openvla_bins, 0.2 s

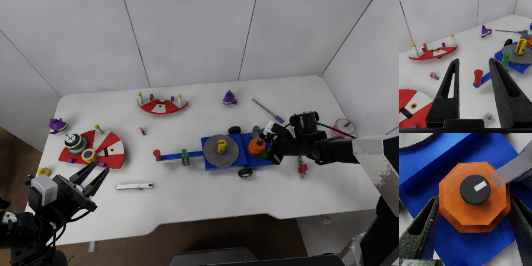R 210 52 720, -62 8 78, 48 -75 45, 60. L -242 90 489, 56 -72 42, 83 48 -29, 28. Camera 688, 0 -51 -86

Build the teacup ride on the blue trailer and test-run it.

128 129 129 127 129 127 120 128 128 128 128 128 128 74
